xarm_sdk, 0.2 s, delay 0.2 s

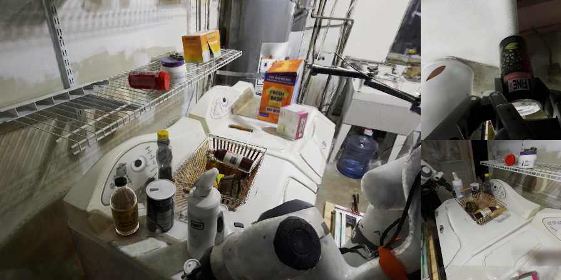R 425 349 64, 56 -14 -82, 25 97 0, 40. Camera 270 648 634, 34 -78 -52, -91 -42 5
arm.set_servo_cartesian([425.4, 349.4, 64.4, -180.0, 35.1, 165.7])
arm.set_gripper_position(388)

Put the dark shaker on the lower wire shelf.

arm.set_servo_cartesian([424.8, 346.8, 62.7, -180.2, 35.2, 165.7])
arm.set_gripper_position(0)
